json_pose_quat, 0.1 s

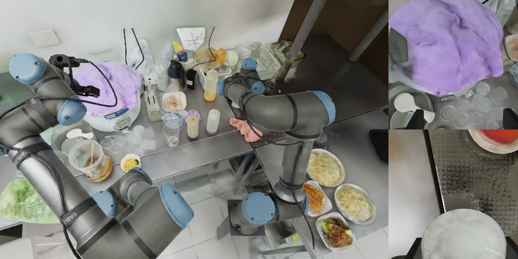R 647 -326 50, 0 0 -100, 17 -99 0, 86. L 371 373 433, 49 2 -87, 2 -100 -2, 88. Camera -176 -35 1070, 53 -2 -85, 0 -100 2
{"right": {"position": [0.647, -0.326, 0.050], "rotation": [0.000, -0.996, -0.086, 0.001], "gripper": 0.086}, "left": {"position": [0.371, 0.373, 0.433], "rotation": [0.011, -0.967, -0.006, -0.256], "gripper": 0.088}}

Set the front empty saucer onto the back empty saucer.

{"right": {"position": [0.676, -0.389, 0.058], "rotation": [0.000, -0.996, -0.086, 0.000], "gripper": 0.066}}
